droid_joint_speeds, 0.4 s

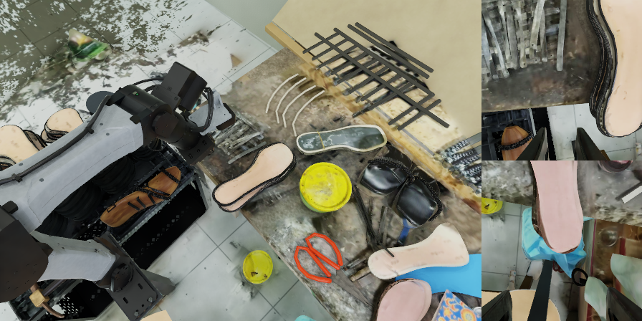R joints -12 66 52 -64 -4 -19, 213 -275 135, 22 2 -97, 12 -99 1, 63. L joints 11 83 66 -52 9 18, 326 277 154, 37 -9 -92, -16 -99 3, 21. Camera 152 -4 766, 30 30 -91, 70 -72 -1

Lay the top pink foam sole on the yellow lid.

[0.01, 0.20, -0.33, 0.52, 0.00, 0.01, 0.37, -0.04, 0.46, -0.36, 0.79, 0.03, 0.08, 0.79]
